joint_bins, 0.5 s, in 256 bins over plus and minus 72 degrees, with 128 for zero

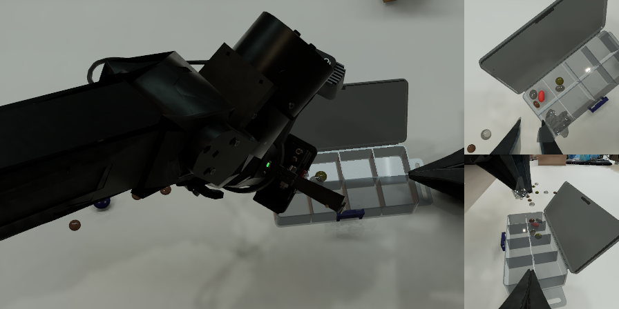R joints -8 126 67 -40 -77 -102, 354 -184 29, 9 97 -22, 100 -9 0, 0. L joints -47 116 87 -33 -8 -12, 347 -39 64, 38 -25 -89, -55 -83 0, 18. Camera 5 0 695, 49 -1 -87, -1 -100 0

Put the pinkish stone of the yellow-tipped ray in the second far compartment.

128 128 128 128 128 128 0 153 86 76 140 138 146 49
